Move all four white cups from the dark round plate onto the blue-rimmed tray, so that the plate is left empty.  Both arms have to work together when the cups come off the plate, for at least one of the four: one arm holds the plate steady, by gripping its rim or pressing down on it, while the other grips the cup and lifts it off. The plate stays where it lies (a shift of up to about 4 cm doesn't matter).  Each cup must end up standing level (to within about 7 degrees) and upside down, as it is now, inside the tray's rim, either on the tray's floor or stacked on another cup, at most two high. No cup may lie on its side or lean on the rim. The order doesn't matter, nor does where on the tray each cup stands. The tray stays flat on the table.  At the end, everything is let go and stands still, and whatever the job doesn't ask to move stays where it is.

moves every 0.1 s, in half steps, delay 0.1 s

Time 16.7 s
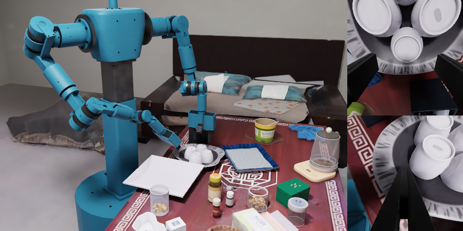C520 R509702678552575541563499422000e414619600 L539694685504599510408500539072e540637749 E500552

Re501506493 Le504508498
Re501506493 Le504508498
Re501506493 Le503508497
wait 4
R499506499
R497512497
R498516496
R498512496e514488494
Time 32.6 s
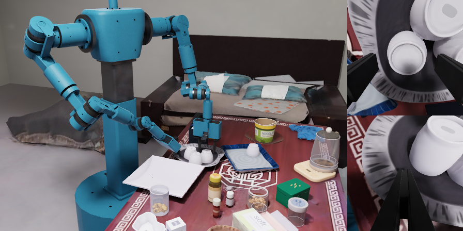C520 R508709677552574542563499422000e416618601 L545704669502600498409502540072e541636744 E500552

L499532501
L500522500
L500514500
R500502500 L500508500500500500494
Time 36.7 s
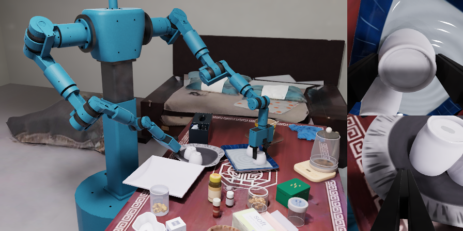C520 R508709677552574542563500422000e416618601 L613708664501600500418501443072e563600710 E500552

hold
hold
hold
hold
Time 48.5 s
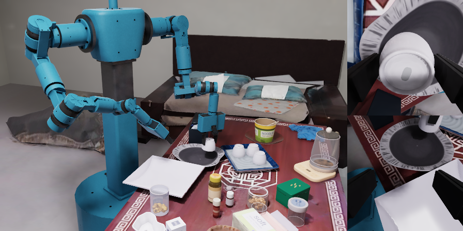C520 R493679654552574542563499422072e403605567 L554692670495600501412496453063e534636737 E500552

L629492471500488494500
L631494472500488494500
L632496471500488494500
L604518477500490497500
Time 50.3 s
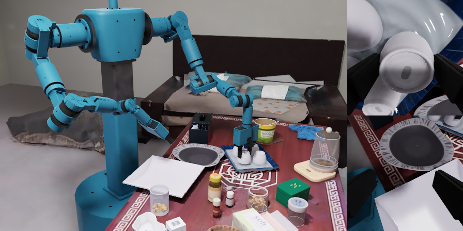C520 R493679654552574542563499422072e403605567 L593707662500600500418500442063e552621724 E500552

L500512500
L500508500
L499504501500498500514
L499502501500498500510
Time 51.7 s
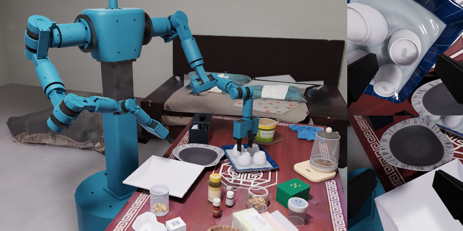C520 R493679654552574542563499422072e403605567 L592688666501600500418501443072e553623731 E500552

L501446589
L500466608
L501472613
L501472613
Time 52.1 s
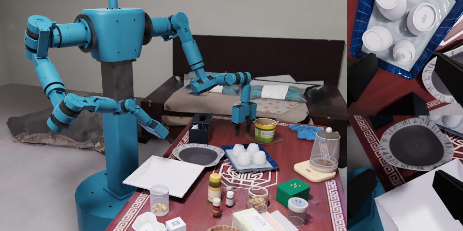C520 R493679654552574542563499422072e403605567 L592681685501600500418500443072e554627745 E500552

L500476596
L499482579
L500486558
L501490537
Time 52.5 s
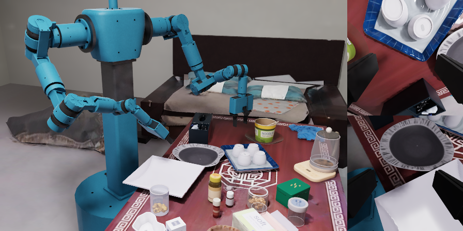C520 R493679654552574542563499422072e403605567 L592676703501600500418500442072e553629758 E500552

L500496517
L500500506
hold
hold
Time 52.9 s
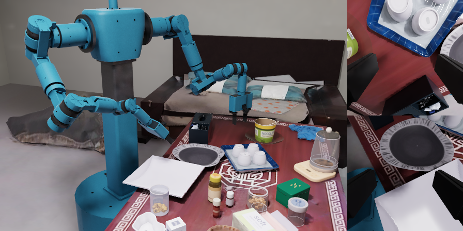C520 R493679654552574542563499422072e403605567 L592676705501600500418501442072e553629761 E500552

hold
hold
hold
hold
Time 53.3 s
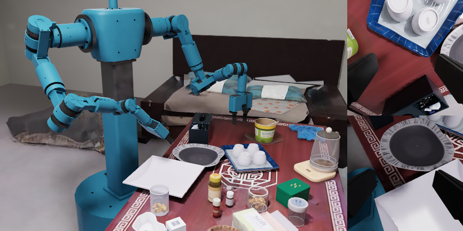C520 R493679654552574542563499422072e403605567 L592676705501600500418501442072e553629761 E500552

hold
hold
hold
hold
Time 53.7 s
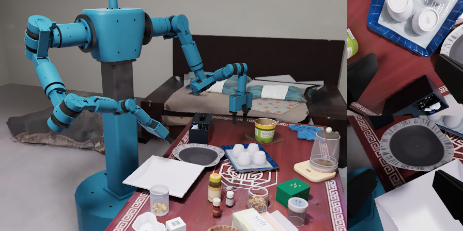C520 R493679654552574542563499422072e403605567 L592676705501600500418501442072e553629761 E500552

hold
hold
hold
hold
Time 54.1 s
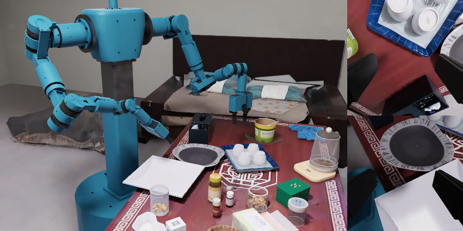C520 R493679654552574542563499422072e403605567 L592676705501600500418501442072e553629761 E500552

done
